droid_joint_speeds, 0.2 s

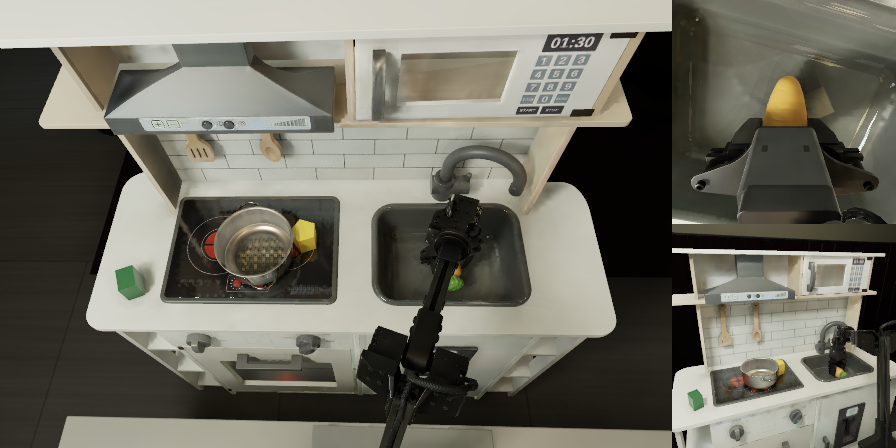R joints -22 24 -7 -1 75 -34, 349 -146 -24, -3 1 -100, 19 -98 -2, 35. Camera 3 -1 724, 50 4 -87, -2 -100 -6

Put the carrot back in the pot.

[0.40, -0.44, 0.03, 0.04, 0.34, 0.19, 0.61]
